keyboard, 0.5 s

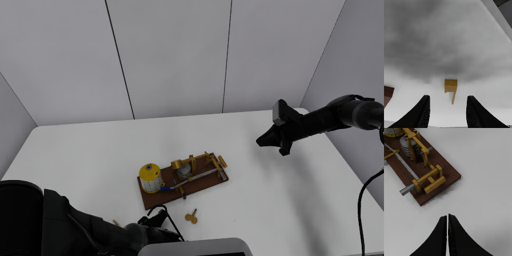R 200 482 450, -69 69 22, 30 0 95, 0. L -162 600 231, -48 77 42, -64 2 -77, 34. Camera 635, -1 69 73, 100 1 0

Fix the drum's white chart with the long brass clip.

L> a2 f12 w2
